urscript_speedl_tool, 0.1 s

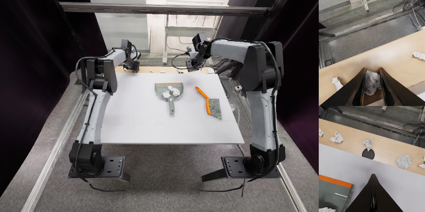R 199 489 637, -14 87 47, 95 -2 32, 0. L -168 559 736, 17 82 54, 94 3 -35, 34. Camera 553, 1 81 58, 100 -1 0

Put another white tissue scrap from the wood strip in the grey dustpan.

speedl(in_tool([-0.005, -0.001, -0.003, 0.00, 0.00, 0.00]), a=5) # right
rq_move(255) # right
speedl(in_tool([0.000, 0.000, 0.000, 0.00, 0.00, 0.00]), a=5) # left
rq_move(182) # left
